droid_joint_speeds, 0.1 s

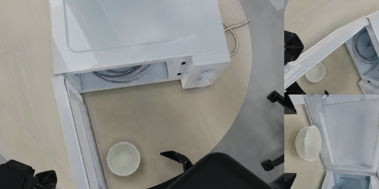R joints 43 -18 31 -88 15 -41 -12, 158 0 41, 81 56 -16, 57 -82 1, 108. L joints 13 87 36 -150 121 74 19, 263 195 297, 28 -37 -88, -80 -60 -1, 0. Camera 176 13 979, 19 -12 -97, -55 -84 0

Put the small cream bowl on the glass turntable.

[-0.03, 0.02, 0.00, 0.00, -0.01, 0.02, 0.02, 0.00, 0.01, 0.01, 0.00, -0.01, 0.01, -0.01, 0.01, 1.00]
